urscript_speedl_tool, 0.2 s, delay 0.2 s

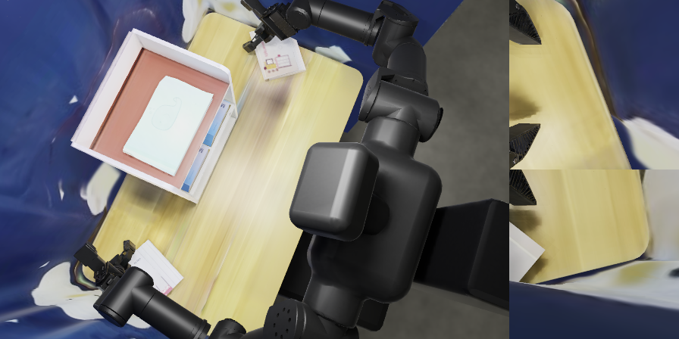R -2 1271 706, -39 88 27, 57 0 82, 106. L -438 1266 -42, -32 88 34, 72 0 69, 92. Camera 1287, 0 98 18, 100 0 0

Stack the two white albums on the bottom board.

speedl(in_tool([-0.108, -0.026, -0.062, -0.04, 0.02, 0.06]), a=5) # right
rq_move(4) # right
speedl(in_tool([-0.113, -0.006, -0.067, 0.10, 0.01, -0.20]), a=5) # left
rq_move(34) # left
